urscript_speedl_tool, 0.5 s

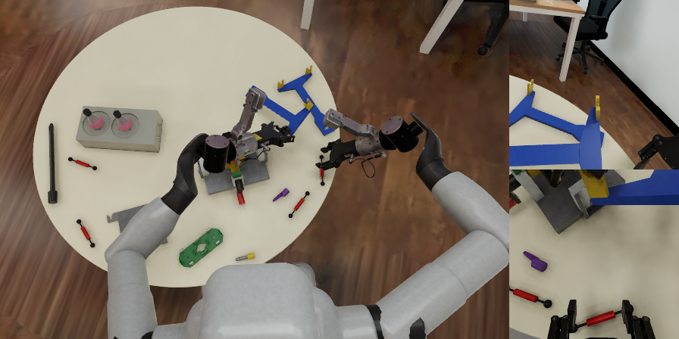R 189 1090 420, -64 77 7, 34 20 92, 51. L 72 1017 476, 73 48 49, 66 -31 -68, 5. Camera 1176, -2 94 33, 100 2 0

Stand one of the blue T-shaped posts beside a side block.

speedl(in_tool([0.000, 0.000, 0.000, 0.00, 0.00, 0.00]), a=5) # right
rq_move(70) # right
speedl(in_tool([0.008, 0.002, -0.011, 0.00, 0.06, -0.05]), a=5) # left
rq_move(255) # left
